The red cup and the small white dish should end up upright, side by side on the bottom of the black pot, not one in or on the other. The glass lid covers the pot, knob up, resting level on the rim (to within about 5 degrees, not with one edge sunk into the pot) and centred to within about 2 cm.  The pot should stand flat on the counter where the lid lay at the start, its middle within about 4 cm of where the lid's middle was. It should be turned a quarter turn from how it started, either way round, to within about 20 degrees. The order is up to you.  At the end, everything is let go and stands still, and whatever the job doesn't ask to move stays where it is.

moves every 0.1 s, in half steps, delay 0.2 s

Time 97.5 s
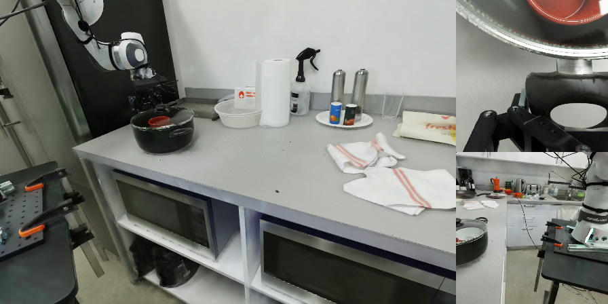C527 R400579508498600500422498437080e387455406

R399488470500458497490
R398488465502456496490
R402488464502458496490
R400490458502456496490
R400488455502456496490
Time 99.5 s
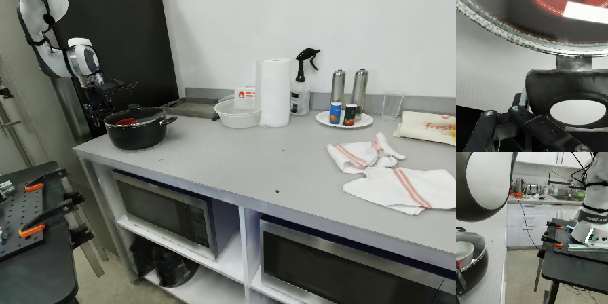C527 R355580498499600499472498404078e376446405

R494504477500490497500
R497510471500492497500
R497514469499492498500
R498514470499494498500
R501512473
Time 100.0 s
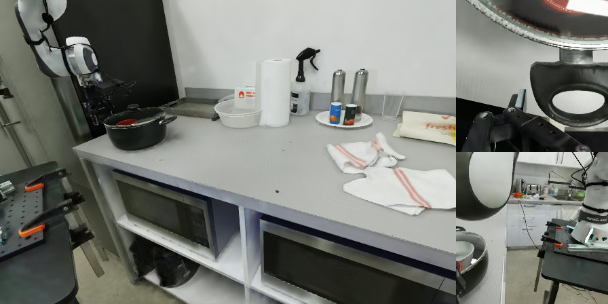C527 R354579499499600500474500403084e375446405

R506506482
R507502486
R507502489
R489498496
R470494504
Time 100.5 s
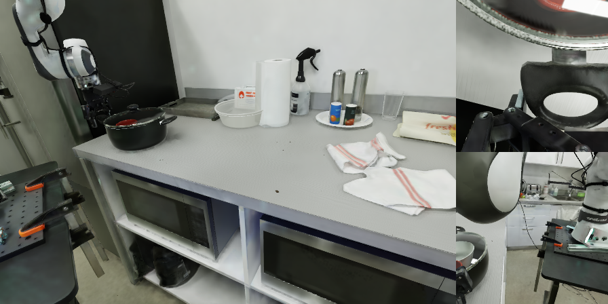C527 R353580496499600501477500403084e375445404

R458458509
R451422513
R458378512
R468346508
R478376502
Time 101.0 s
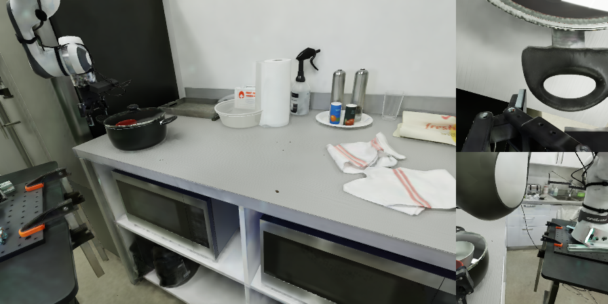C527 R349574497500600501478501403084e372441403

R486420499
R489466493
R488494495495500507500
R487502497495500507500
R486500502496500508500
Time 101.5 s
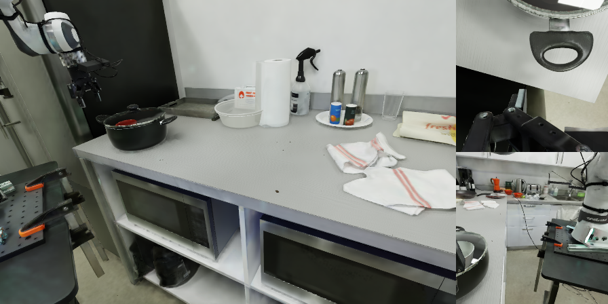C527 R348559497503600502476502403084e368434396

R484498506498500507500
R488498507497500505500
R492500509
R496500511
R499502511
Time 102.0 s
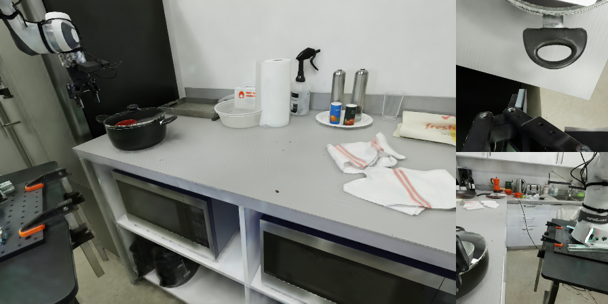C527 R346558496500600500476500403084e369434396

R501502507
hold
hold
hold
hold
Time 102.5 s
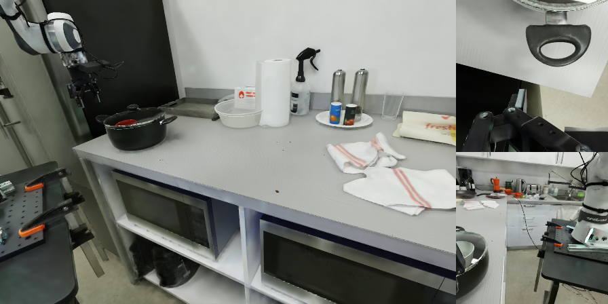C527 R346559497499600499476499403084e370435397

hold
hold
hold
hold
hold
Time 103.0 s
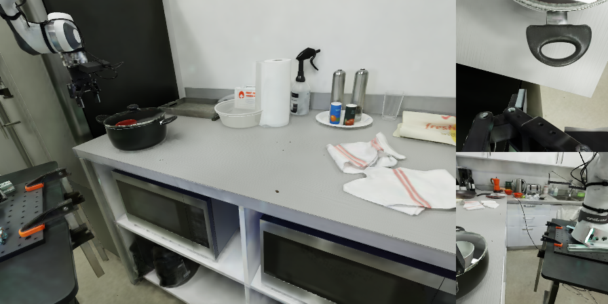C527 R346559497499600499476499403084e370435397

hold
hold
hold
hold
hold
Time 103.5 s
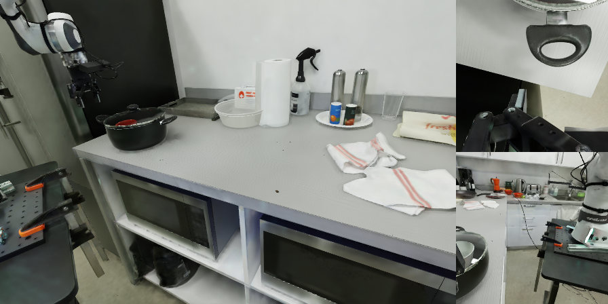C527 R346559497499600499476499403084e370435397

hold
hold
hold
hold
hold
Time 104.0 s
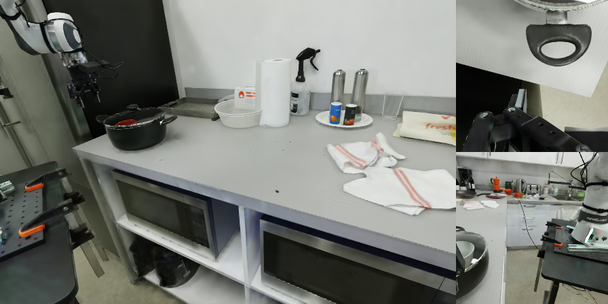C527 R346559497499600499476499403084e370435397

done
